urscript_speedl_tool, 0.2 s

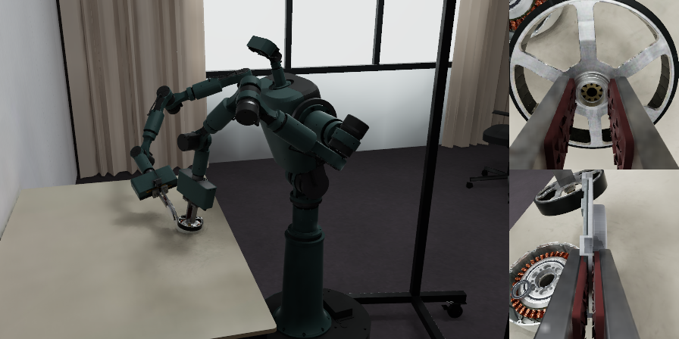R -309 748 1709, 50 42 -75, -86 20 -46, 2. L -212 752 1599, -20 98 4, 67 17 -73, 15. Base. Camera 844, 0 34 94, 100 0 0

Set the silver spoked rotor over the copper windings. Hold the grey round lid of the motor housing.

speedl(in_tool([0.000, 0.000, 0.000, 0.00, 0.00, 0.00]), a=5) # right
rq_move(255) # right
speedl(in_tool([0.050, -0.015, -0.014, -0.07, 0.09, 0.31]), a=5) # left
rq_move(255) # left
set_base([0.000, 0.000, 0.00])
